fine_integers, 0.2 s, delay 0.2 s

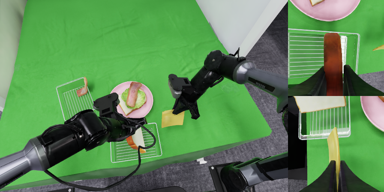R 237 -150 147, -21 51 -83, 97 -2 -26, 4. L 190 24 171, 26 -30 -92, 5 -95 32, 18. Camera 11 1 692, 49 -8 -87, -17 -99 0
23707,-15049,14748,-19013,-17428,-2634,415,18956,2412,17099,27962,1263,3539,1837

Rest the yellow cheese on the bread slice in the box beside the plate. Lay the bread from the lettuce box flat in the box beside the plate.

23710,-15047,14727,-19013,-17425,-2630,40,18442,-277,18261,27328,926,3906,1722
